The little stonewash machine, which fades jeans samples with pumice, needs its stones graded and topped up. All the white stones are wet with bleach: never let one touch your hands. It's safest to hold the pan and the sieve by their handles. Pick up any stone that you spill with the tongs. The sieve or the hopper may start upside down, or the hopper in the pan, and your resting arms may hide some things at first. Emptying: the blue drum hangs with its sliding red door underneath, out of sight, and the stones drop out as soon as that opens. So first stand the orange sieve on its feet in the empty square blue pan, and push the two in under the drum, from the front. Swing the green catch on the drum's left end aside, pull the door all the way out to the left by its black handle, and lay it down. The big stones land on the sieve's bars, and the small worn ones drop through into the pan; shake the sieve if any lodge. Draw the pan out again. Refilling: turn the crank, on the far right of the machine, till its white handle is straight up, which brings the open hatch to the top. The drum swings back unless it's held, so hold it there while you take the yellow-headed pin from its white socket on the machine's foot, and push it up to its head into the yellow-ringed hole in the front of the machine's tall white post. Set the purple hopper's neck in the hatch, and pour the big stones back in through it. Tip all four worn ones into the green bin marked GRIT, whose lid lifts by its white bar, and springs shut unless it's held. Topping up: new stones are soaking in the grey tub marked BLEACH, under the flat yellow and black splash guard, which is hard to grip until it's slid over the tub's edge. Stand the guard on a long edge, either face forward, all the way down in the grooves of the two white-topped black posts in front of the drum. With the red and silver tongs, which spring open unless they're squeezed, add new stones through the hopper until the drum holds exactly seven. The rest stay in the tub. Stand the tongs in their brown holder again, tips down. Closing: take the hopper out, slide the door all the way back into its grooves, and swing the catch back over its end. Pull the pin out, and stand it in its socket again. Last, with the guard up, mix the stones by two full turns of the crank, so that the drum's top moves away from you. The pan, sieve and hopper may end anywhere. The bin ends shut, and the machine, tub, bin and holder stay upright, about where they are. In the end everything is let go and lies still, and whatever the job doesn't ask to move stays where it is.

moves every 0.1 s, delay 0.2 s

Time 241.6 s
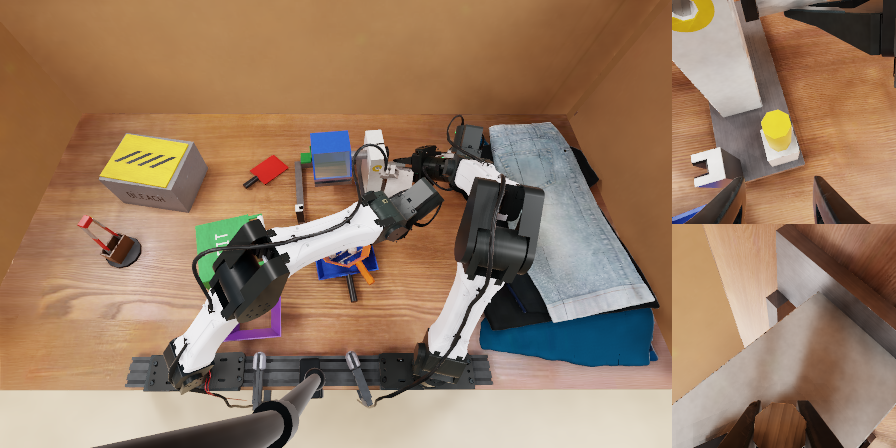C563 R539678387430550551506576435017 L533675354511572569598502482033

R501490492500499501500
R501481484501499502500
R501474481502498502500
R499467479504497503500
R497460482507496504500
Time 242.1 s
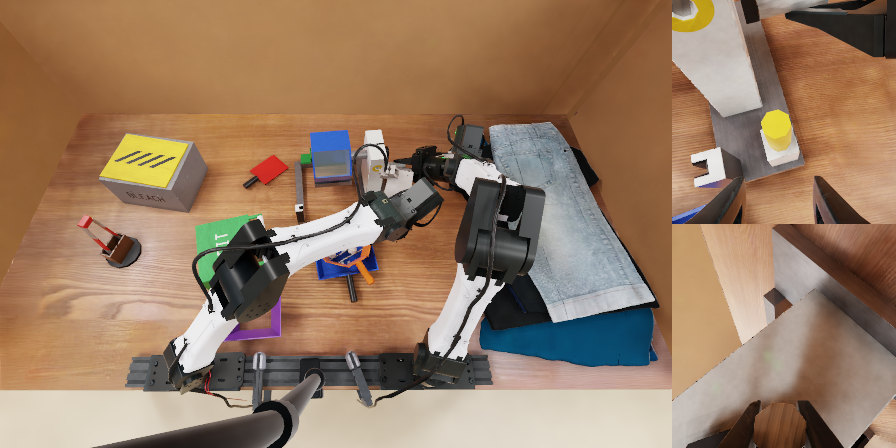C563 R539677385430551550506574433017 L533675354511572569598502482033

R497454486509496504500
R496447489512496504500
R496439493514495504500
R494435495515495504500
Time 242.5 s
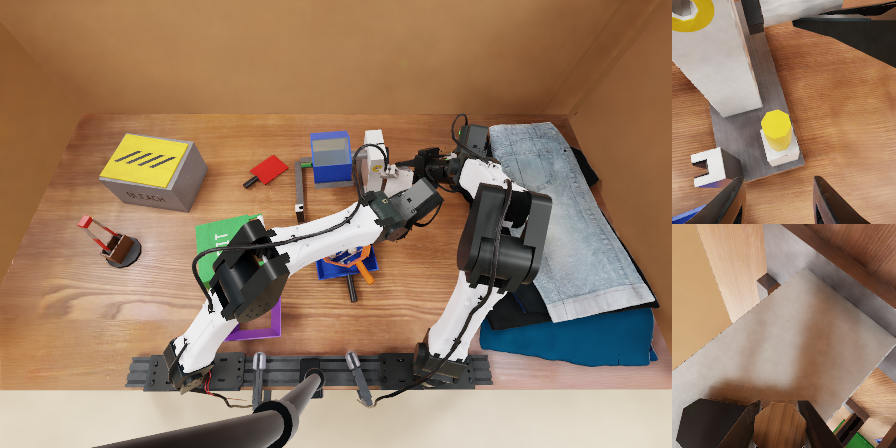C563 R540674381431553549506572431017 L533675354511572569598502482033

R493431498516495504500
R492434502516495504500
R492436506515495503500
R493442509514496503500
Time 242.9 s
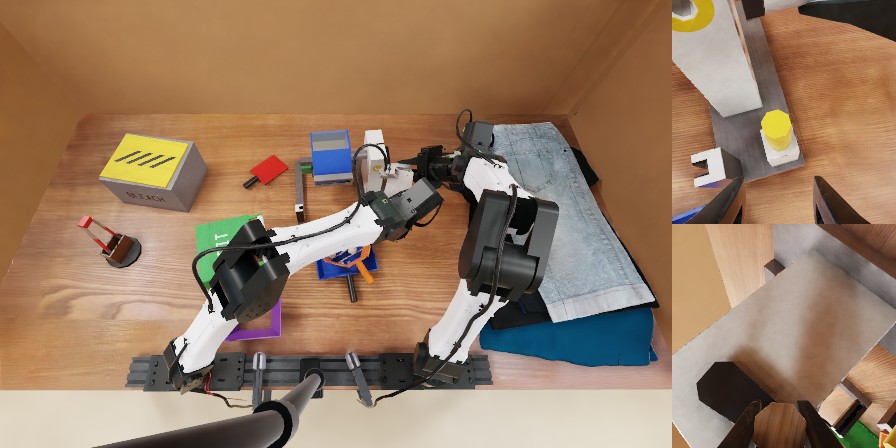C563 R540668379431552549506573432017 L533675354511572569598502482033

R494448512513496502500
R494456513511497502500
R495466513508498501500
R497476510505498500500
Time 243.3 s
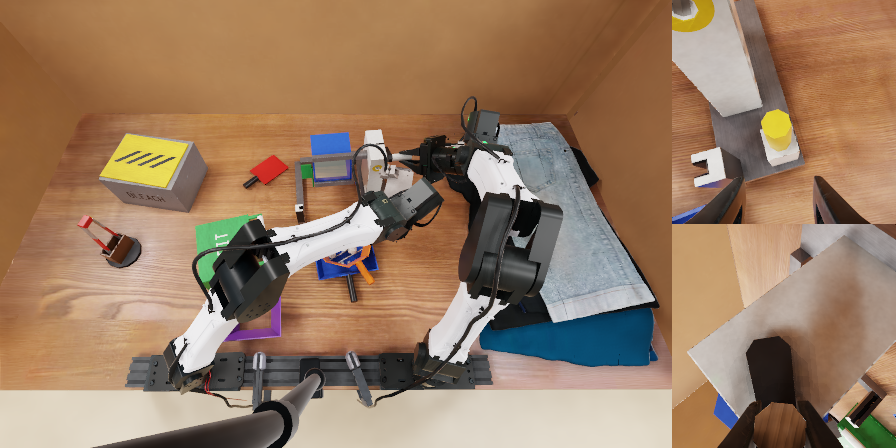C563 R540661382431550551506575434017 L533675354511572569598502482033

R497481511505498500500
R497482509505498500500
R498486509505499500500
R498489509504499500500
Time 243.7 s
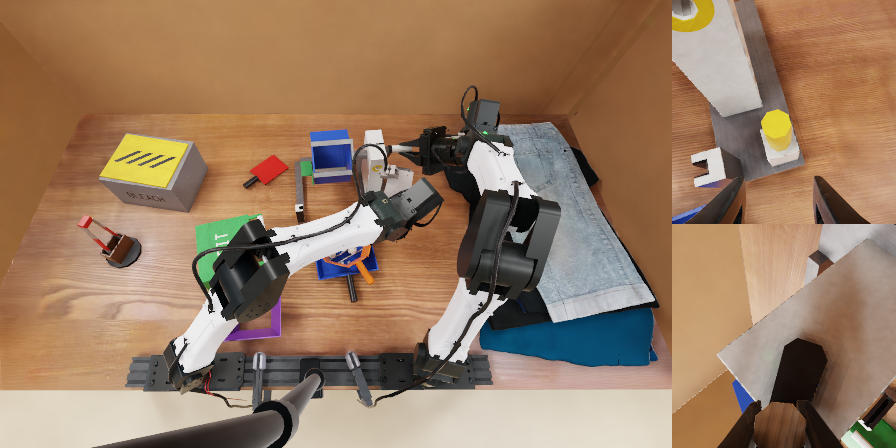C563 R539659385431551551506575434017 L533675354511572569598502482033

R498491510503499500500
R498493509
R499496507
R500499506501499500500
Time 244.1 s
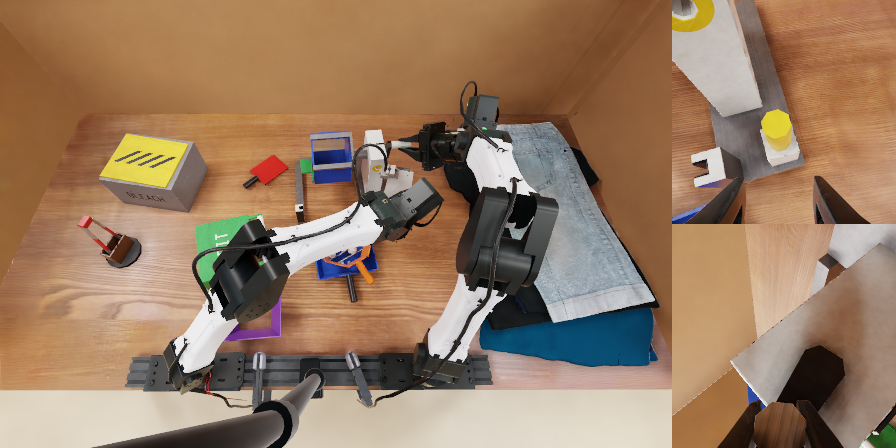C563 R539658387431551551506575434017 L533675354511572569598502482033

R500499505
R500499503
hold
hold
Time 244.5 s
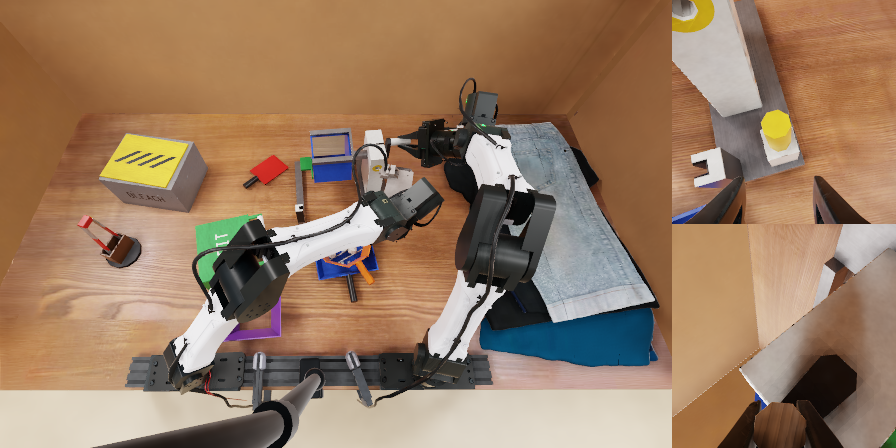C563 R539658389431550551506575434017 L533675355511572569598502482033

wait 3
L501505508
L501510515500500499500
L501514519499500499500
L499514518
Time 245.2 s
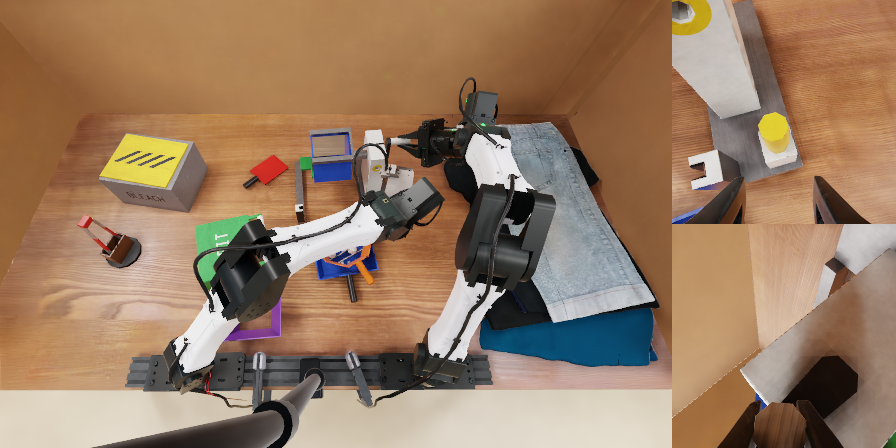C563 R539658389431551551506575434017 L534676356512571570598501482033

L500511515
L502508511
L502507509500502499500
L501507508
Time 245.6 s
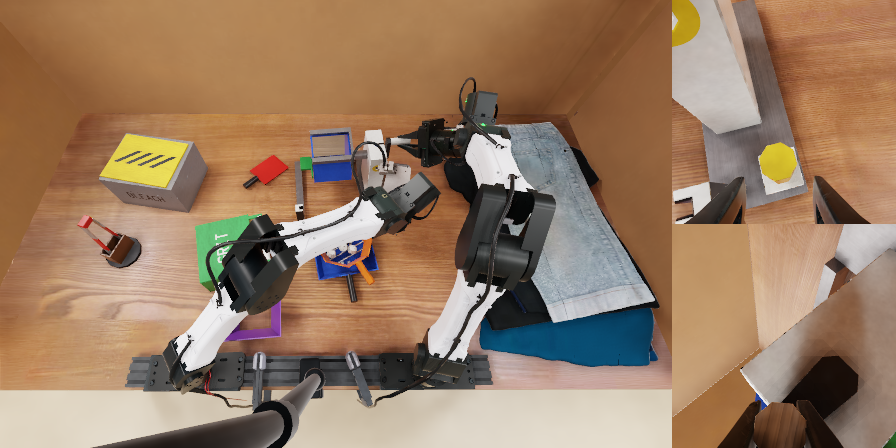C563 R539658389430550551506575434017 L534680361511572569599501484033

L500508508
L499510508
L500509508
L500506506
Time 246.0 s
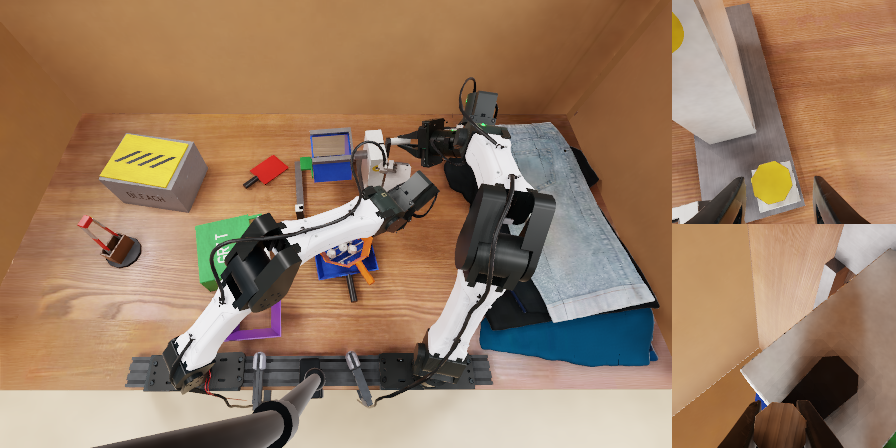C563 R539658389430550551506575434017 L534682363512571569599500484033

L500503505
L500501503
L500501503
L500501503
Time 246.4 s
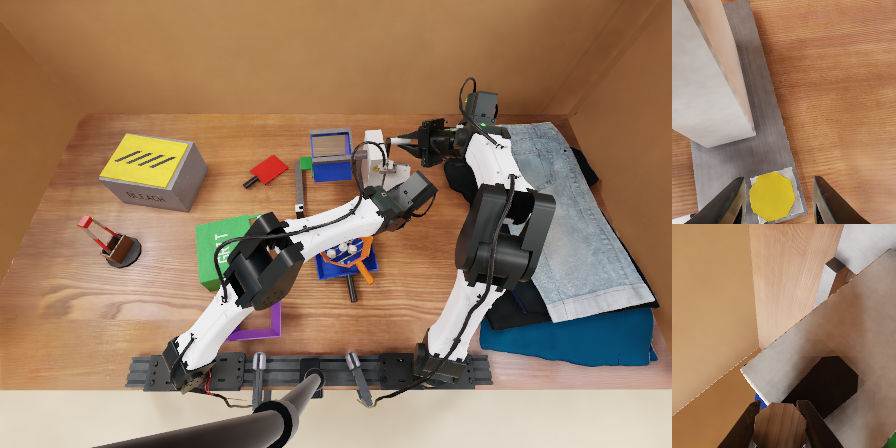C563 R539658389430550551506575435017 L535683364512571569599500483033

L500501503
L500501503
L499502503
L499502502
L499503503
L499503502
L499503502
L499503503
L499502503
L499502502
L499502502
L499502502
L499502503
L499502503
L499502502
L499502502
L500502501
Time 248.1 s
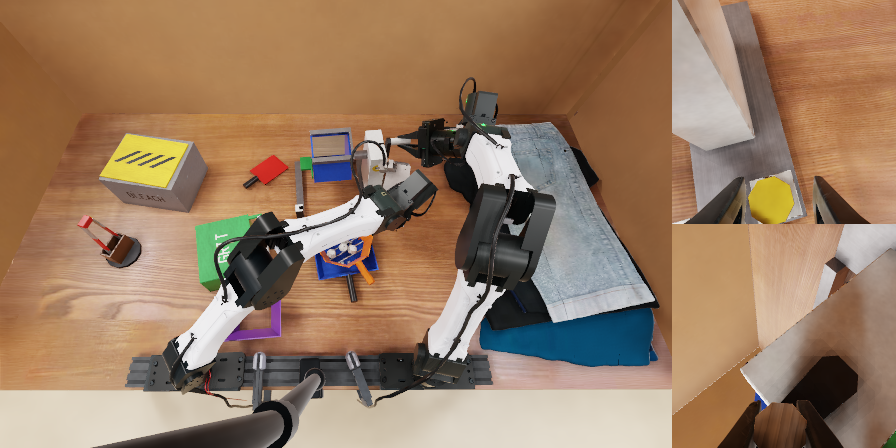C563 R539658389430550551507575435017 L535683364512571569598500483033

L500502501
L499502501
L499502501
L499502501
L499502501
L499502501
L499502501
L499502501
L499502500
L500502500
L500502500
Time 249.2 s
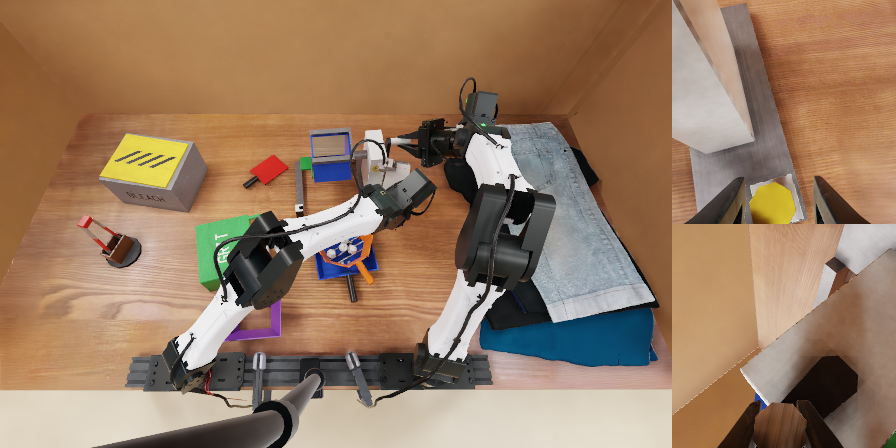C563 R539658389430550551507576435017 L535683364513571569598500482033

L500502500499500500467
L500502500499500500466
L500502500500500500485
L500502499500500500484
L500502499500500500484
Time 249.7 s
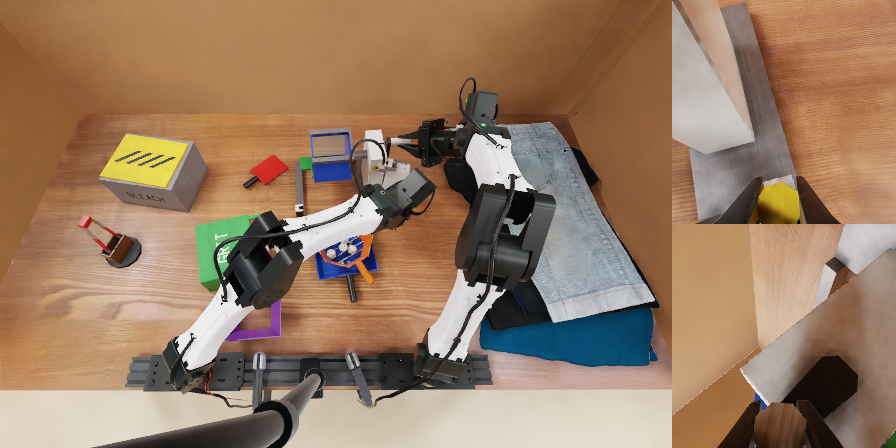C563 R539658389430550551507576435017 L534683365513571569598500482016

L500502499
L500502499
L500502499
L500502499
L500502499
L500502499
L500502499
L500502499
L500502499
L500502499
L500502499
L500502499
L500502499
L500502499
L499487498
L498473498499500501490
L498455497501502503490
L500441498504503503490
L499448496508508508490
L497455494513512512490
L496462491515514515490
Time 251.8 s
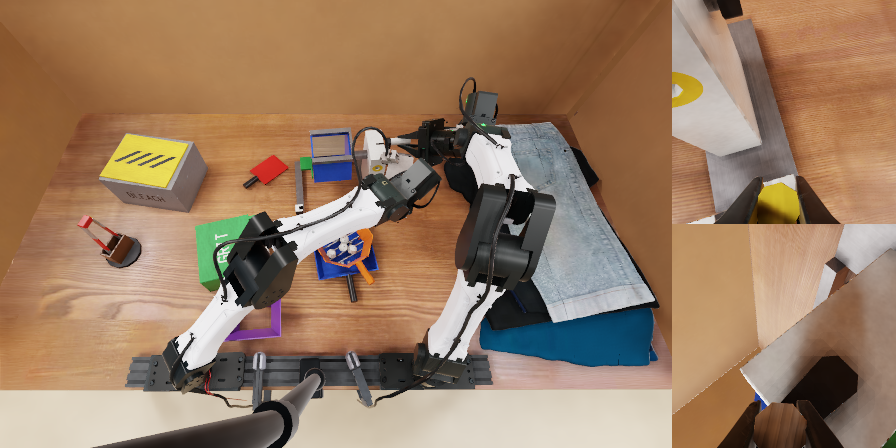C563 R539658389430550551507576435017 L534674365511572568598504480016

L494463488516516517490
L494466488517516518490
L492470488517516519490
L491473488516516520490
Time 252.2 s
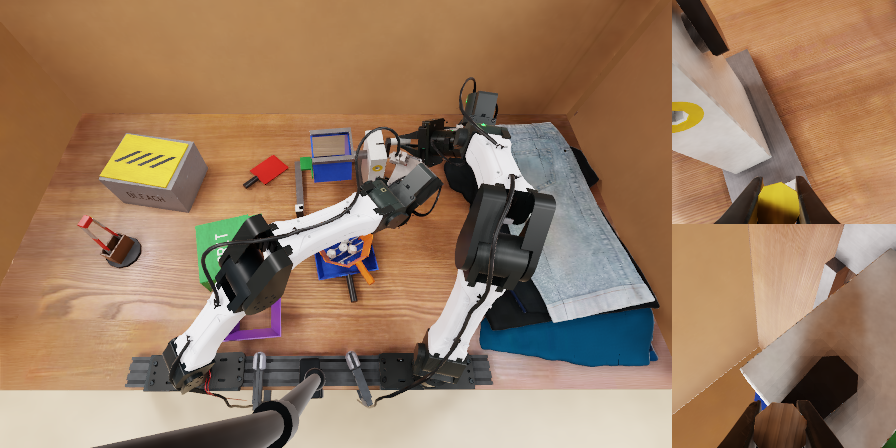C563 R539658389430550551507576435017 L535671363514564576592520466016

L491474488516516521490
L492474488516515521490
L493475487516515521490
L493476487516516520490
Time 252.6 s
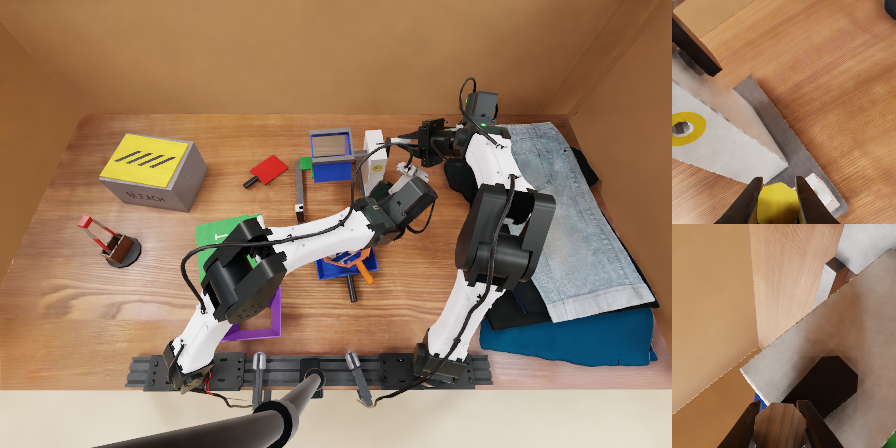C563 R539658389430550551507576435017 L534671361517554582580541456016

L493477487516516521490
L493478487516516521490
L495478487516516521490
L495480486516516521490
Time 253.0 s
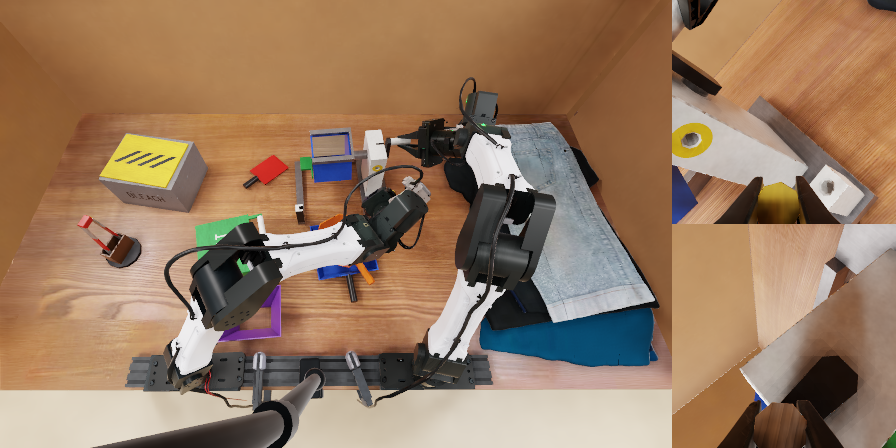C563 R539658389430550551507576435017 L533670358523544587563561452016

L496481486515516521490
L497482486515516521490
L499481486515517520490
L501481485515518520490
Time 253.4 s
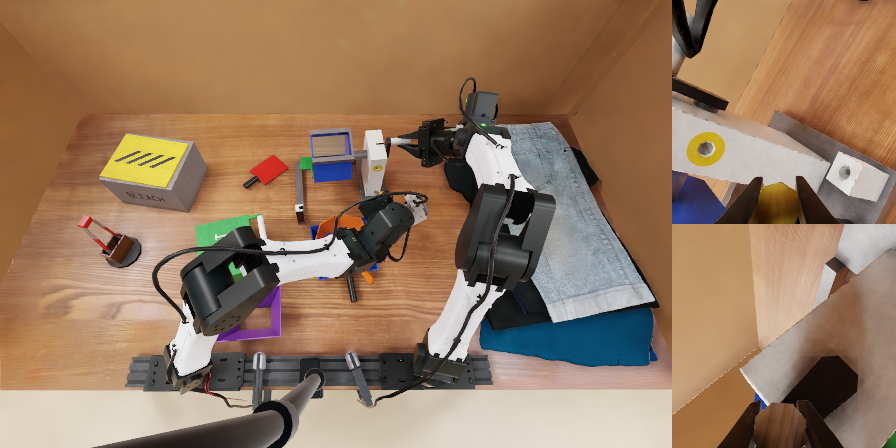C563 R539658389430550551507576435017 L531670356529535589543578455016

L502482484515518520490
L502482484515519519490
L502482485515519519490
L502482486515519519490
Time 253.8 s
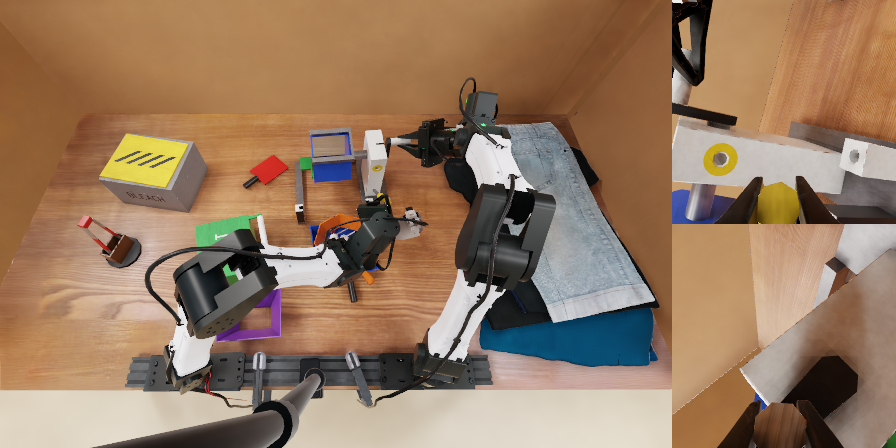C563 R539658389430550551507576435017 L530670353538528588520590462016

L503482486516518518490
L502481487516518518490
L501482488516518518490
L500481489516518517490
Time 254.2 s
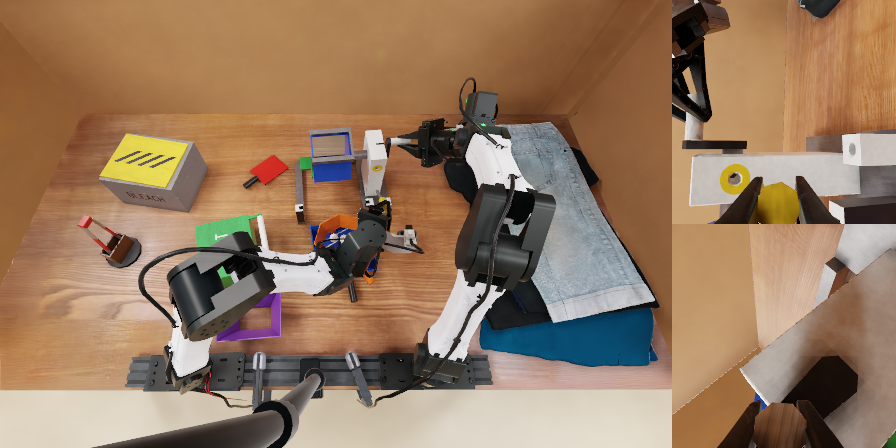C563 R539658389430550551507576435017 L530670348550524583494597476016

L500480489516518517490
L500483498512514512490
L501484506508510507490
L500486510505506503490
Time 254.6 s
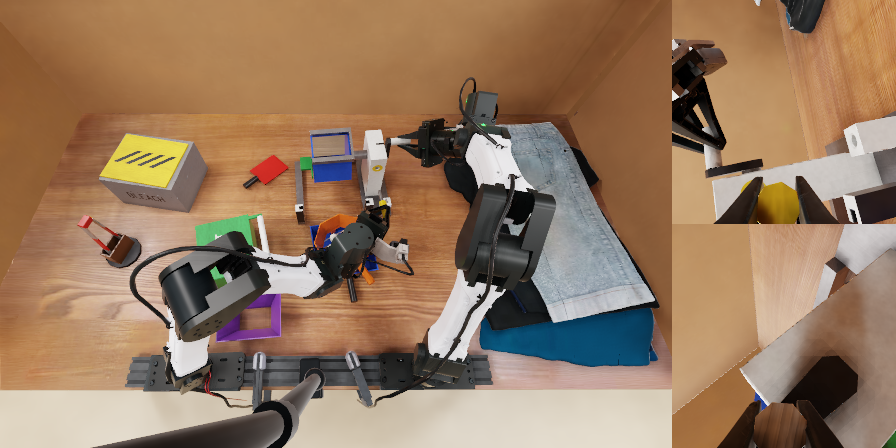C563 R539658389430550551507576435017 L530670347558523578477597489016

L501487510503505501490
L503488509502504500490
L505488509502503499490
L505489510502503499490
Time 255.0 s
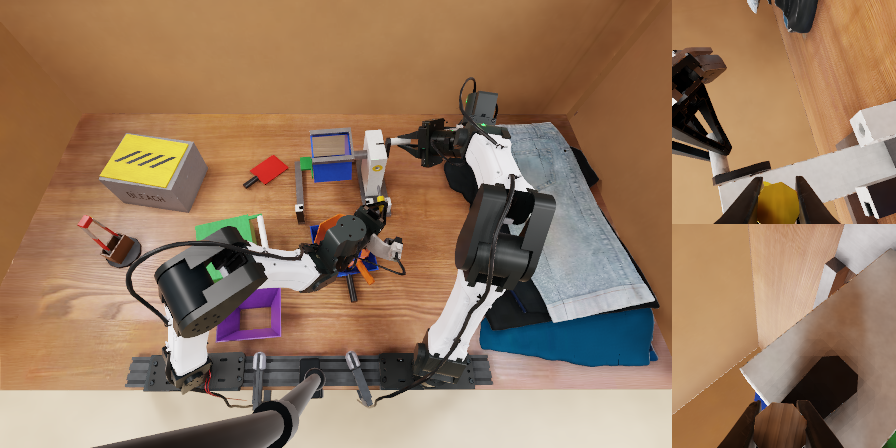C563 R539658389430550551507576435017 L528670350560523577472596493016

L506491510501503499490
L505493511
L506492508
L506492505
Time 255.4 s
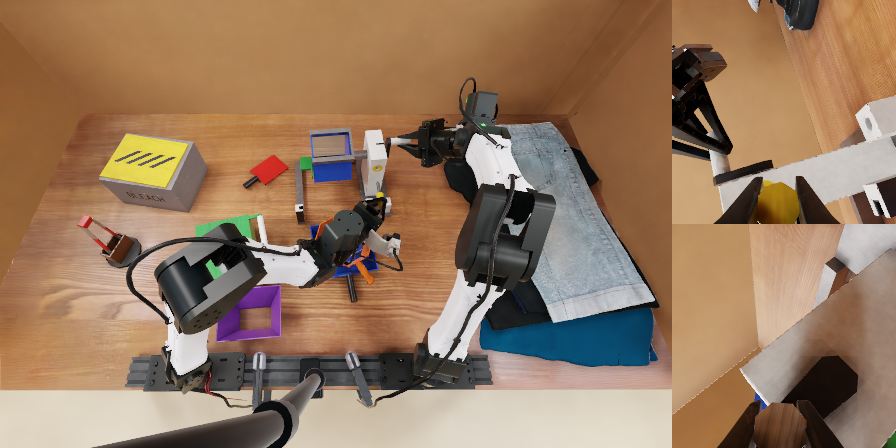C563 R539658389430550551507576435017 L528670353560523576472596494016

L506491503
L506491503
L505491503
L505491503
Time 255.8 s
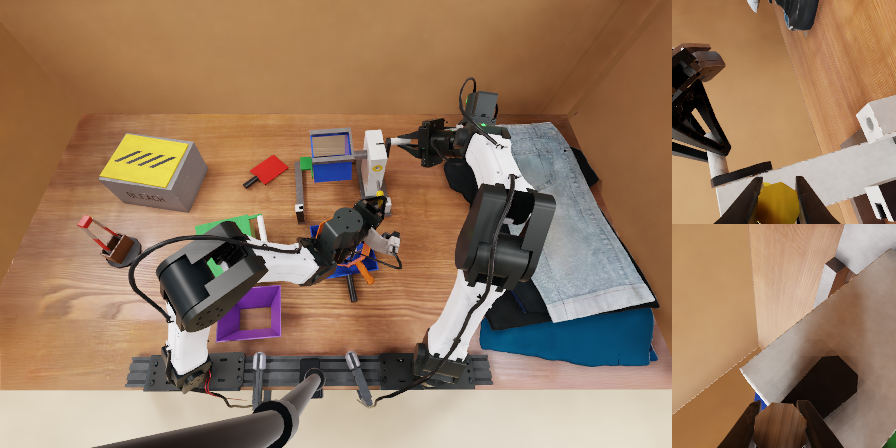C563 R539658389430550551507576435017 L528670353561523576472596494016

L505491503
L505491503
L505491503
L504492503
L502495502
L501497501
L501498501
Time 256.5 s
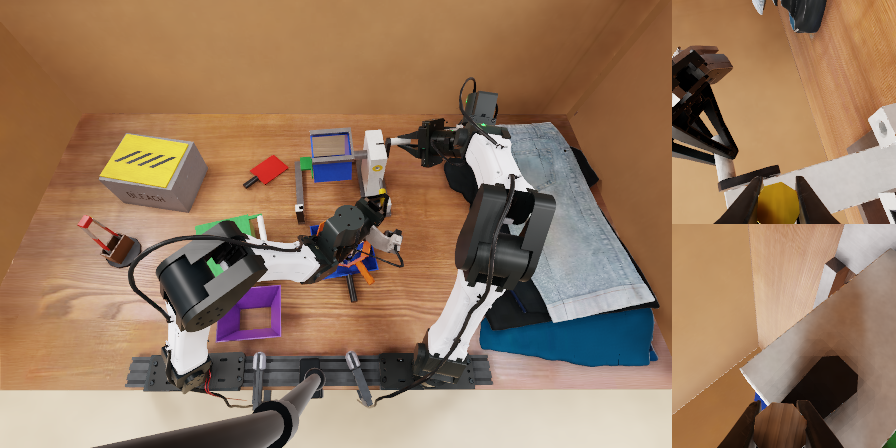C563 R539658389430550551507576435017 L529668354562522576473596495016

L501498501
L500498501
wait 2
R500500501 L499498503501499500490
L499498506
L499498507
L498498509502498499490
L498499508
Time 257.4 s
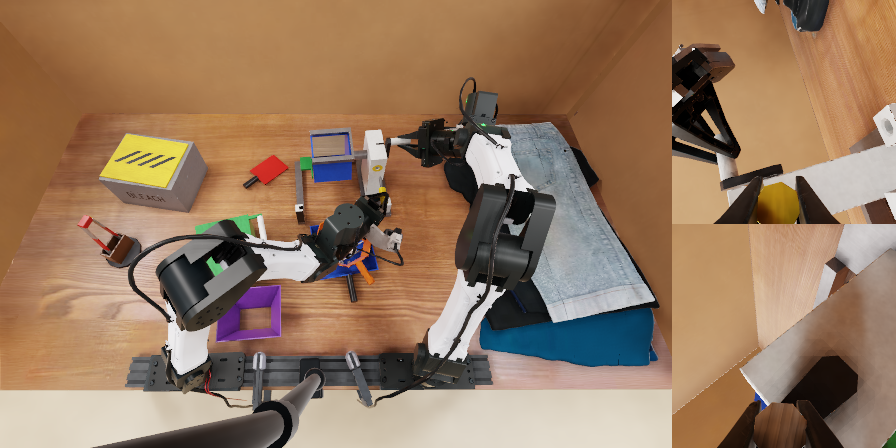C563 R539658389430550551507576435017 L529668355561521576473596495016

L499499507
L499497505
L501496503
L501498501
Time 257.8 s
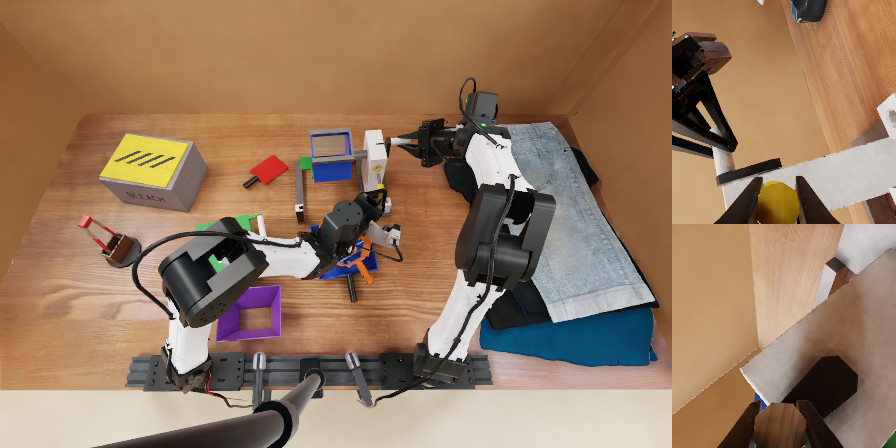C563 R539658389430550551507576435017 L528668357560520577473596496016

L501498501
L501498501
hold
L501498501
L501498501
L501498501
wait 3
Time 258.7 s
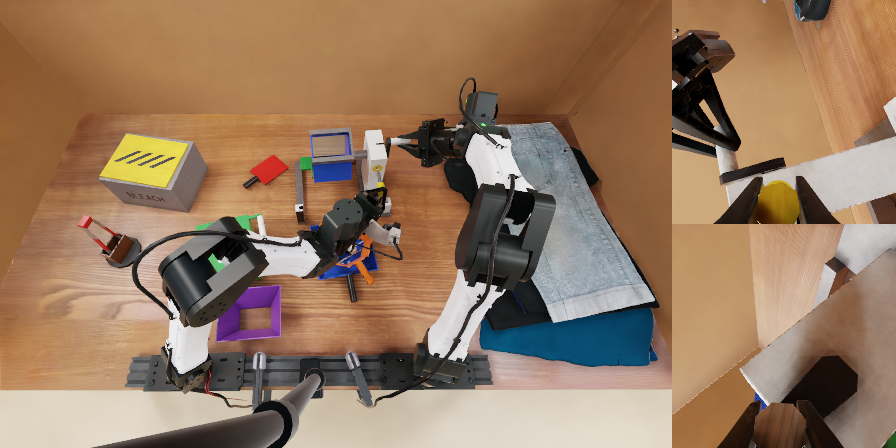C563 R539658389430550551507575435017 L529668357561520577473596496016

L500500503
L499499506
L499499506
L499499506
L500501506
L500502505
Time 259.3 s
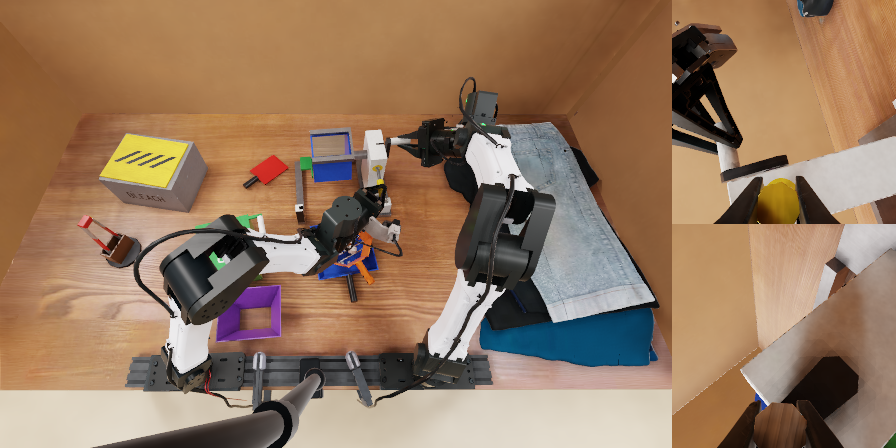C563 R539658389430550551507575435017 L528667360560519577474597497016

L500503503
hold
hold
hold
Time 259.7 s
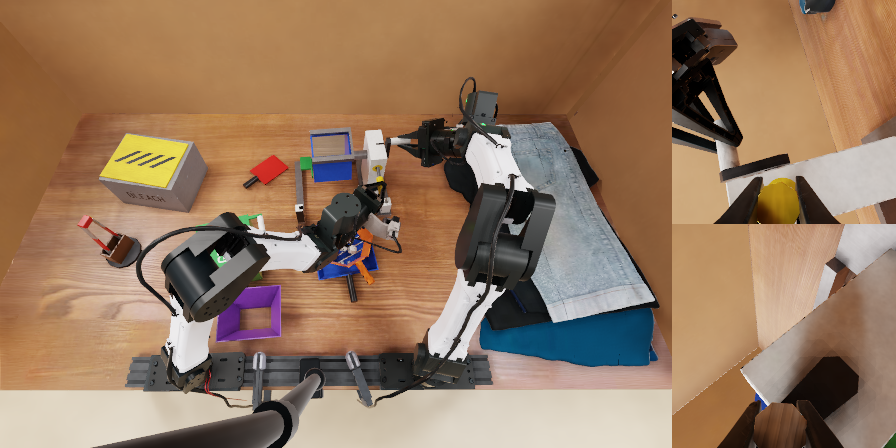C563 R539658389430550551507575435017 L528667361561519577474597497016

L500501505
L499501511
L499500509
L499501508500502500490
L500501507
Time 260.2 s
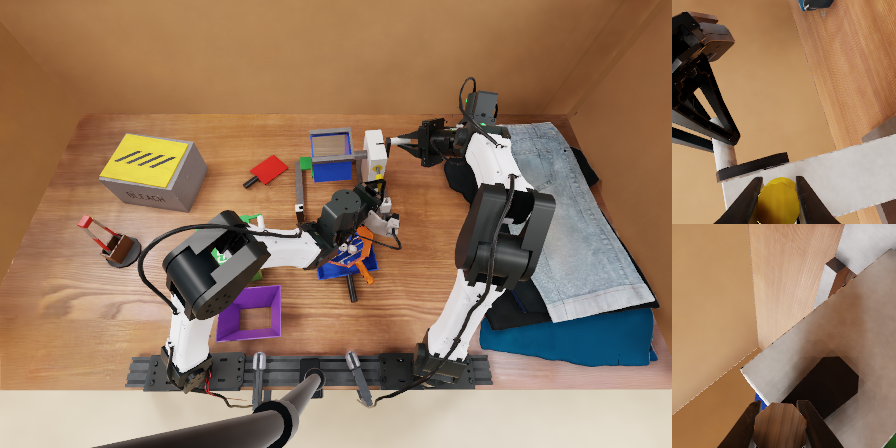C563 R539658389430550551507575435017 L528667364560519578474597496016

L499501509
L500501505
L500500504
L500500505
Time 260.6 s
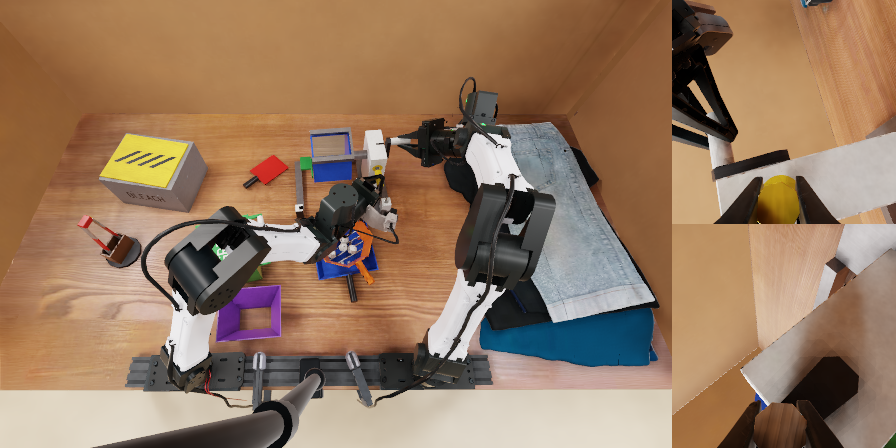C563 R539658389430550551507575435017 L527667367561519577475597497016

L499500508499501501490
L499501507
L500500504
L500500502
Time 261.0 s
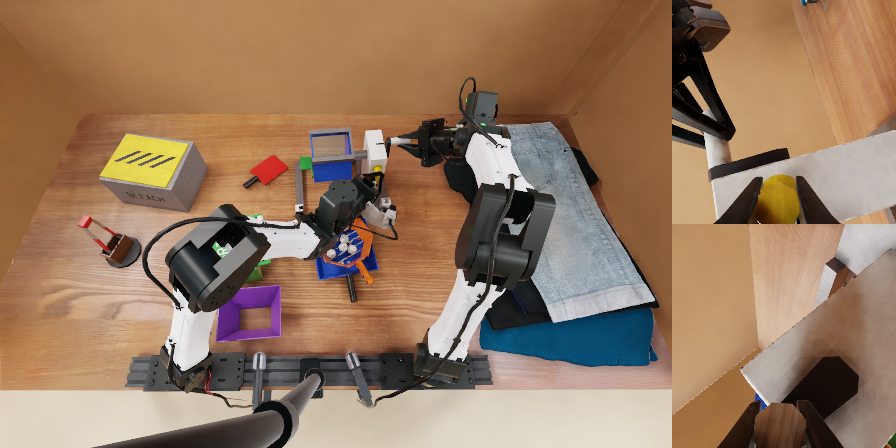C563 R539658389430550551507575435017 L527667369562520576474596496016

L500500502
L500500502
L500501502
L500500502
L500500502
L500500502
L500500502
L500500502
L500500502
L500500502
R500500500500500500526 L500500502500501500515
R500500500500500500526 L500500502500501500515
R504495495500500501513 L491495491500501499511
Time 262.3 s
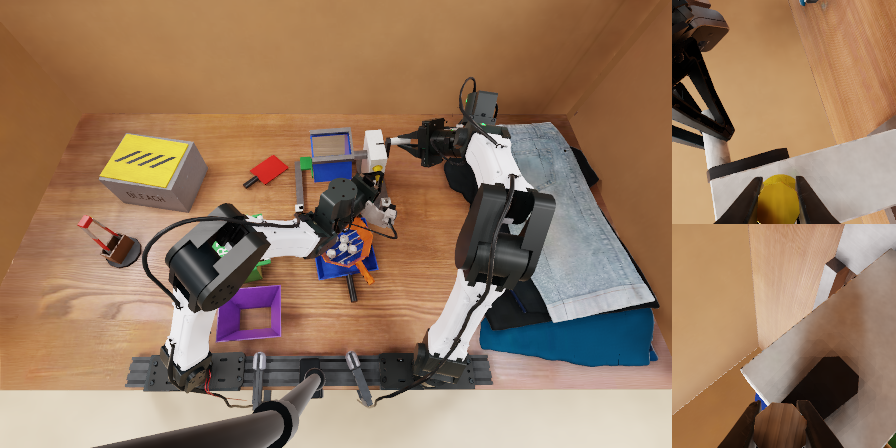C563 R539656390430549552507577437036 L527667369562520576474596497024

R508490489499501501500 L482492477
R510481486501500501500 L475488466500500499500
R518475482 L468480465501498496500
R523471480503500500500 L465478467501496494500
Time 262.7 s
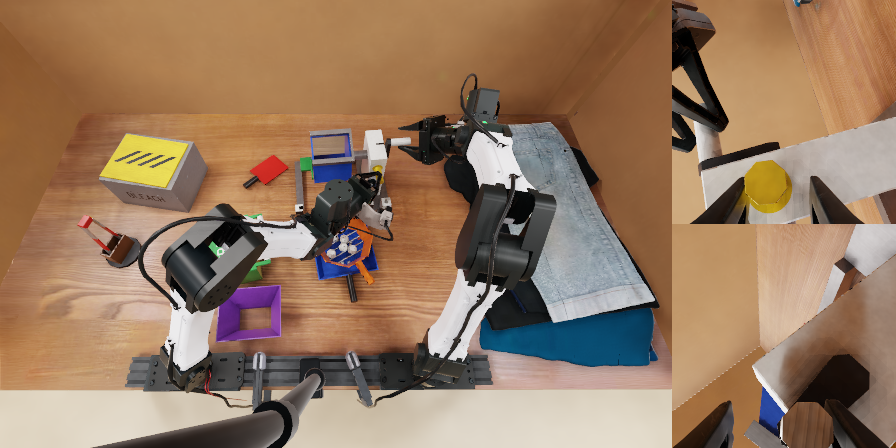C563 R541655388430550551507576436042 L522667364562521576473596496030

R523472479504500500500 L463486469499495494500
R523474478504500500500 L458492478496491491500
R524474475 L454493487495488488500
R520477479 L458494494495487488500
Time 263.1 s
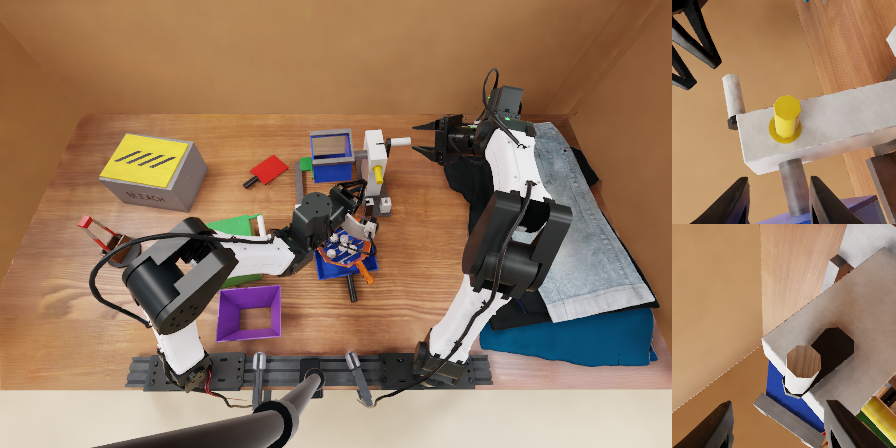C563 R548649383431549553506577436042 L513663357561518577478597496030

R512482487504499499500 L455495496494486486500
R502488492503498499500 L452495495493485485500
R498492493 L456495495494486486500
R498494494 L455493495494486485495
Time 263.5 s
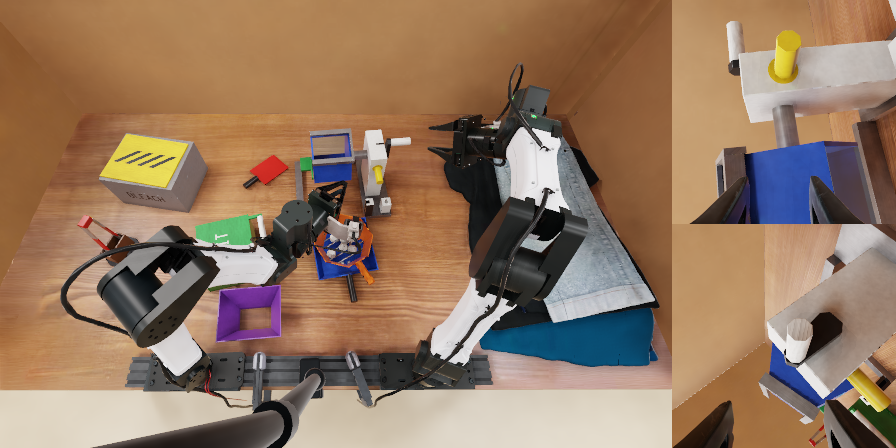C563 R553645380431549553507578438042 L501662357553516583489599488030

R498495494 L453495495494485484495
R499496494 L457496494495486486500
R499496494 L456496495495486485500
R498496494 L453496495494485485500
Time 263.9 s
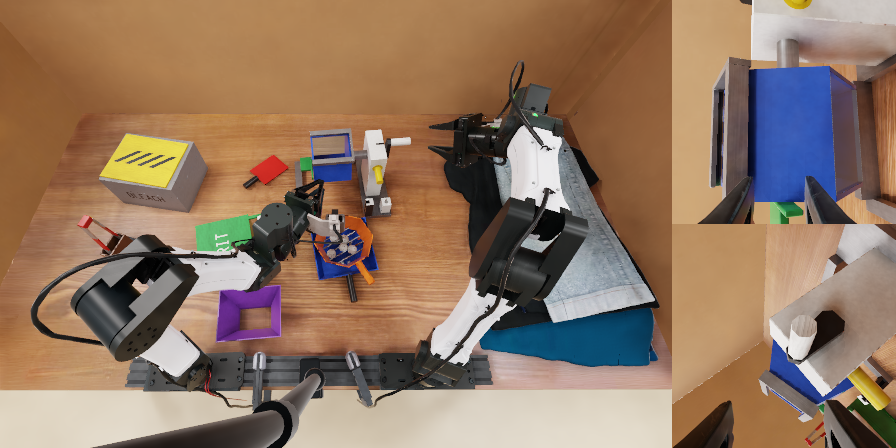C563 R553644380431549553508579439042 L489661358544514589504598482025

R498497494 L457496495495487486500
R499497493 L456497495495486485500
R498497493 L454501495493486485500
R498497494 L458503494493487487500
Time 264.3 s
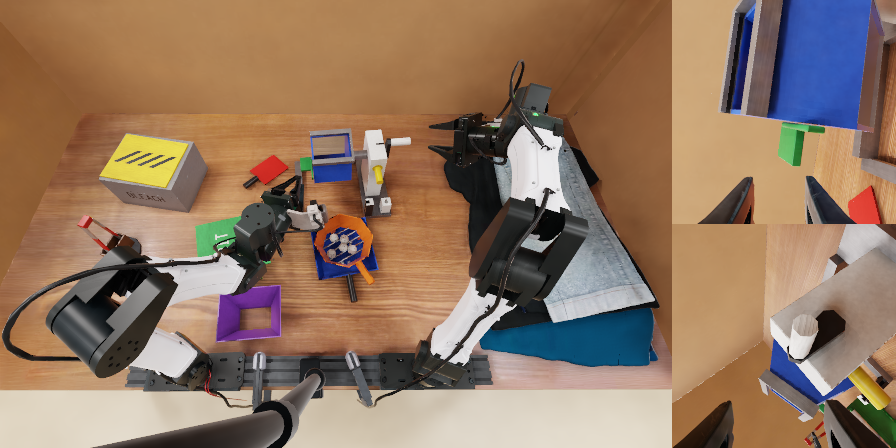C563 R553644380431549553508579439042 L477658359534513593519596480025

R498497494 L458500494495487485494
R498497494 L456501495494486485494
R499497493 L459503495494487487500
R498497493 L459501495495487485500
